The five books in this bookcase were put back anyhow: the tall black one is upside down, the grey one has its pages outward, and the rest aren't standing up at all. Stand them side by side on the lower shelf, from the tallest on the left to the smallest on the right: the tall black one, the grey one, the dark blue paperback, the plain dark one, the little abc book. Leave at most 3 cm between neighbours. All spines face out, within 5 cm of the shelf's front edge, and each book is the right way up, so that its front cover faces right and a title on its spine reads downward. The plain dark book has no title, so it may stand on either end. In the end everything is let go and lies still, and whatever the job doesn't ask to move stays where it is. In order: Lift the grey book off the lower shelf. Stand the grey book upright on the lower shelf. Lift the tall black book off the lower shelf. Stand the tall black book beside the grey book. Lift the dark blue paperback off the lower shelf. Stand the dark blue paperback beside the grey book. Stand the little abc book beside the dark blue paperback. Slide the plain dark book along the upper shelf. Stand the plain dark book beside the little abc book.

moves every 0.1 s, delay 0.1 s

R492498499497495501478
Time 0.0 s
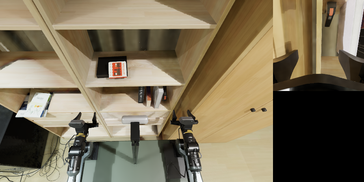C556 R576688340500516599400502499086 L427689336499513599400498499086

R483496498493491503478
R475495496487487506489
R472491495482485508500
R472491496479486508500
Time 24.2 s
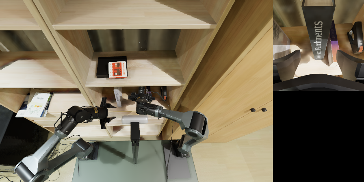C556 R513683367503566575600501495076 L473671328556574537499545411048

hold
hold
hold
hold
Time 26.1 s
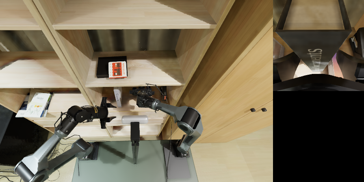C556 R515688381505566575600499494070 L473671329556574537499546411048

R497500502500499501466
R498500501500500501486
R499500501500500501488
R499500500500500501488
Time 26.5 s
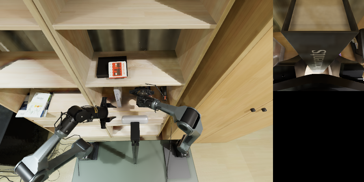C556 R514688382505566575600499495042 L473671329556574537499546411048

R499500500500500501488
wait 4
R500487497502500501490 L500500500500500499529
R500473495504499501490 L500499500500500499529
R498472486503500502490 L499500500500500500516
R497471479503500504490
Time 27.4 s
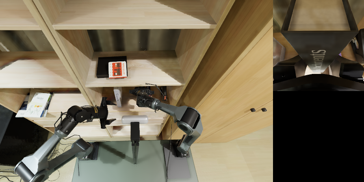C556 R514687381504566575600500495042 L473671329556574538499546411076

R497476472502501506490
R498482470501503508490
R498488467499505512490
R498493464498507514490
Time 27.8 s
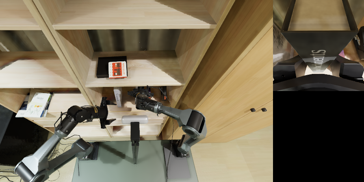C556 R510681373498565576600508495042 L473671329556574538499546411077

R496494459497509519490
R495494456495510523490
R495493454492511526490
R495492455489512527490
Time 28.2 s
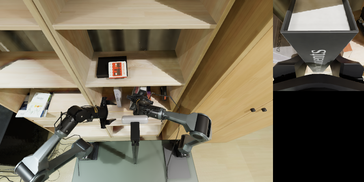C556 R508680360490568573595529486042 L473671329556574538499546411077

R496492457486513527490
R495493458484512526490
R494495458482512525490
R493496458480511525490
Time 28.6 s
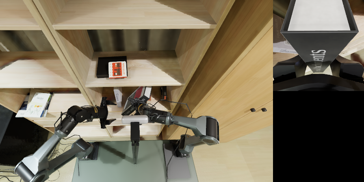C556 R506677346479574564579551466042 L473671329556574538499546411077

R492499463480511524490
R491501467480511523490
R486503474481511523490
R480503479481512525490
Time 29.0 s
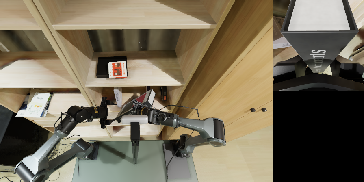C556 R505677336470580552558559444042 L473671329556574538499546411077

R475503486482513527490
R473504492482515529490
R473503496482515528490
R473502499483515528490
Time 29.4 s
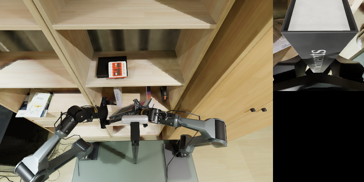C556 R501680333460580544533557425042 L473671329556574538499546411077

R475500500485513525490
R476499501487511523490
R479498501490508519490
R480497500493505516490
